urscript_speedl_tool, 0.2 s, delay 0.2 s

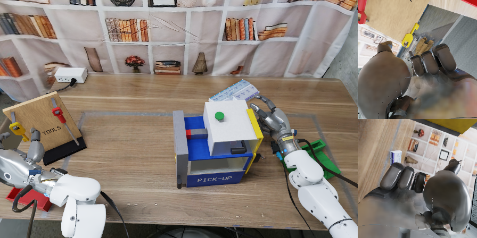R 264 611 555, -87 -10 49, -40 -45 -80, 95, tips -71 -102 236, -72 -217 236, -21 -135 138, -1 -137 134, 13 -143 127. L -449 538 373, -29 30 91, -95 1 -31, 53, tips -69 135 220, -71 200 220, -33 154 123, -15 157 118, 1 164 112. Camera 789, 0 78 63, 100 0 0

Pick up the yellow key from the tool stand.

speedl(in_tool([0.000, 0.000, 0.000, 0.00, 0.00, 0.00]), a=5) # right
rq_move(0) # right
set_thumb([0.000, 0.000, 0.000]) # right
set_index([0.000, 0.000, 0.000]) # right
set_middle([0.000, 0.000, 0.000]) # right
set_ring([0.000, 0.000, 0.000]) # right
set_little([0.000, 0.000, 0.000]) # right
speedl(in_tool([-0.012, 0.020, 0.010, -0.13, 0.03, 0.00]), a=5) # left
rq_move(117) # left
set_thumb([0.000, 0.000, 0.000]) # left
set_index([0.000, 0.000, 0.000]) # left
set_middle([0.000, 0.000, 0.000]) # left
set_ring([0.000, 0.000, 0.000]) # left
set_little([0.000, 0.000, 0.000]) # left
